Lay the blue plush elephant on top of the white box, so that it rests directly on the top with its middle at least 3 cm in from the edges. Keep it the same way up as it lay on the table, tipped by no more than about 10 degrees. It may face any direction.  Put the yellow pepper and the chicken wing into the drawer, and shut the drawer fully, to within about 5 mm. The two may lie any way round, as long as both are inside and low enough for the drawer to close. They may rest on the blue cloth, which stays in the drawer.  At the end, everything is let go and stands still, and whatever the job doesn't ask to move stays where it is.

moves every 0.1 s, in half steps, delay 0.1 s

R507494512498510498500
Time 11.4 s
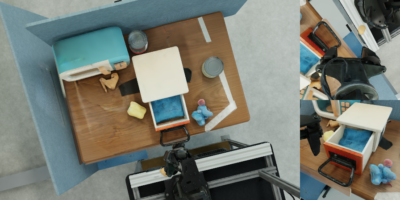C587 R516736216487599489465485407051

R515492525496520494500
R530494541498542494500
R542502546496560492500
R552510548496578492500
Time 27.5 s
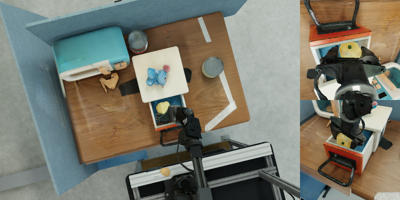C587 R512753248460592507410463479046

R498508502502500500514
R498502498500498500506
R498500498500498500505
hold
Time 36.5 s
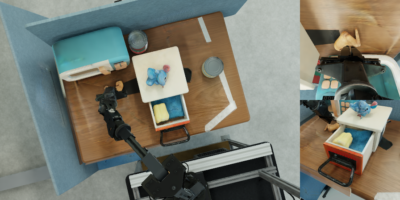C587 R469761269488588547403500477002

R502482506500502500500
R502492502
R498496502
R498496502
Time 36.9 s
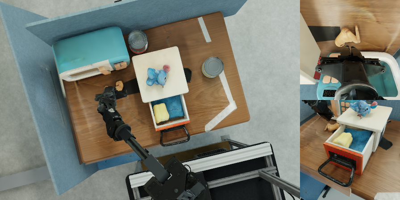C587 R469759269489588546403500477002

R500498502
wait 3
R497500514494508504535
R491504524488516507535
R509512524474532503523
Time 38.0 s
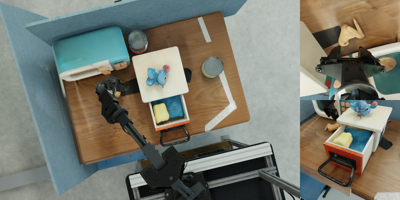C587 R472759273500598521401497513037

R518514503484520495500
R510512502492512496500
R506508502496506498500
R504508500
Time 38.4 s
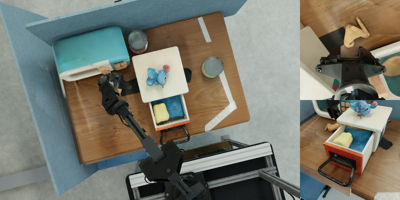C587 R474760274503599515402500520037

R504508500
R504508500
R504508500
R502506500
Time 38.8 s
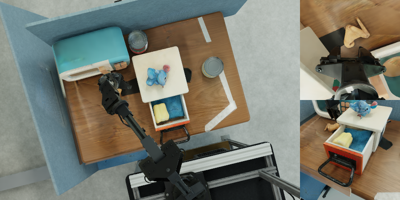C587 R474760274503599514402501520037

hold
hold
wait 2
R504520498
R508538498500500498500
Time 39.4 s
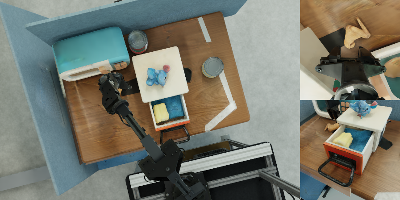C587 R474761274504599514402501521037

R506544500
R504540500
R502528502502498500500
R502518504
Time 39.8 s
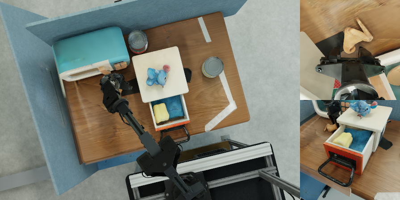C587 R474768274503599513403500522037

R502510504502498500462
R502506502502498500462
R502502502502498500476
R502502500502498500477
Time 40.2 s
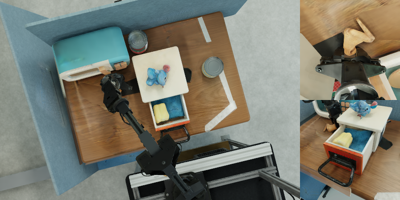C587 R474769274503599513402500522023

R502502502502498500477
R504500502502498498477
hold
hold
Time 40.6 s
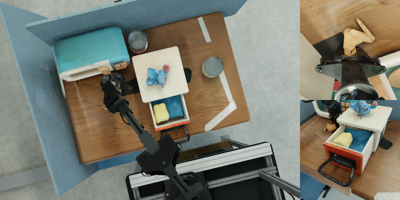C587 R474769274503599514402500522023

hold
hold
R499470486500498500490
R497438474500496502490
R496412458506478510490
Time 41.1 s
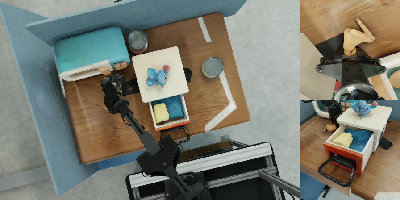C587 R476766272504599513402501522023

R494394454515464519490
R499390440521444523490
R501390430527428525490
R526404443533428523490
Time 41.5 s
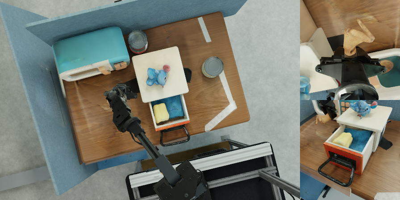C587 R478749264489597523401491492023

R550418462537432520490
R561444475535444517490
R566456489535456515490
R560472493530462511490
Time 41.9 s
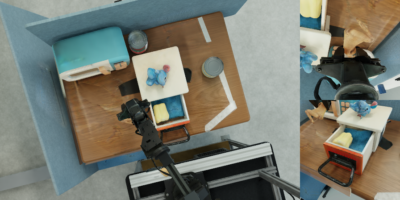C587 R487736255462586534422490438023

R558478495528470509490
R556488496524472509490
R556496494522472507490
R560504499522474509490
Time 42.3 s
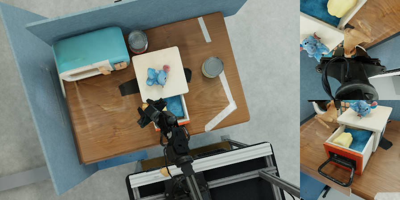C587 R499734255450577539440501420023

R562508503524476511490
R568506509528480509490
R571502513530480509490
R552500510522488507490
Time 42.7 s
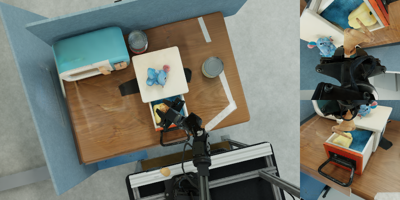C587 R512735256439567543457517412023

R532502507512496505490
R512498503508498504490
R502496502
R496494502
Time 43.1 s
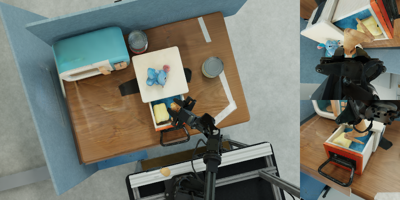C587 R516736256438564545457521412023

R496494502
R496494502
R496494502
R498494502
R498496500
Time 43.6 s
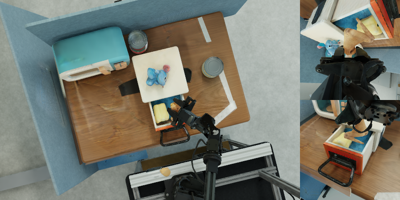C587 R516736256437563545457521412023

hold
hold
R496522498496500496490
R494546494492502494490
R496556492492502494490
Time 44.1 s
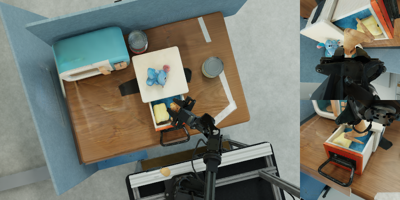C587 R516739257439564546456520412023

R496554494496500496490
R498544498500500498490
R498538498
R500528500500502498490
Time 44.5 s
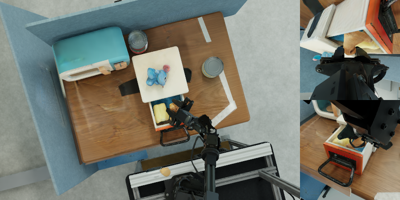C587 R516747257439565546457522412023

R500520500
R498512498500500498514
R498506498500500498512
R500504498500500498509
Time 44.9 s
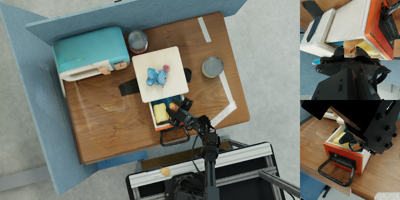C587 R516749257440565547456523413033

R500504498
R500504498
hold
hold
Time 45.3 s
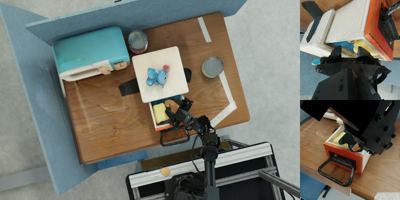C587 R516749257440565547456523413034

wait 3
R506472496506500500500
R512442491512500499500
R509436478502508496500
R502444464488518495500
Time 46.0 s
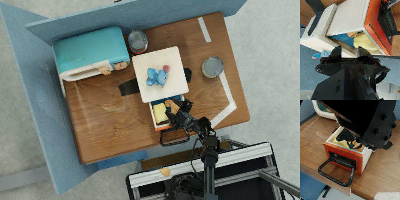C587 R516743254441565548456524414034

R498462454476528495500
R498474450470534493500
R496492446468536493500
R498504446470538491500
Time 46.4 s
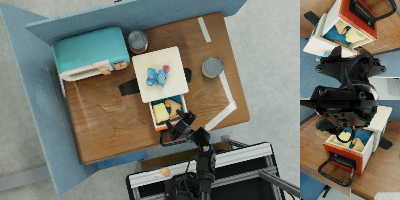C587 R517738244456578545434506425034

R504522448472540489500
R506528454474540489500
R506542458473540487500
R508550462473540485500
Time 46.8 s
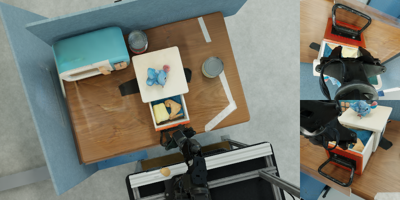C587 R518744235472588538416496446034

R507548478481538487500
R506542496489536486500
R502530504496524492500
R500518508500512496500
